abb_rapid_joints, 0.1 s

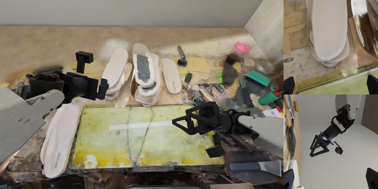R joints -26 -48 70 99 62 31 -37, 396 27 210, 3 98 18, -3 -18 98, 89. L joints 4 66 -29 -114 75 35 -22, 540 318 185, 64 -19 -75, -27 -96 1, 88. Camera 250 156 585, 52 -2 -85, -1 -100 1
T_ROB_R: MoveAbsJ [-25.9,-47.7,69.9,99.4,62.5,30.9,-37.0], vmax, fine, tool0;
T_ROB_R: g_MoveTo 89.3;
T_ROB_L: MoveAbsJ [4.3,65.9,-29.1,-113.8,74.5,35.1,-22.0], vmax, fine, tool0;
T_ROB_L: g_MoveTo 88.2;

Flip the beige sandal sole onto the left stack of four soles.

T_ROB_R: g_MoveTo 89.9;
T_ROB_L: MoveAbsJ [2.7,69.2,-28.7,-115.9,76.5,33.9,-22.7], vmax, fine, tool0;
T_ROB_L: g_MoveTo 89.9;
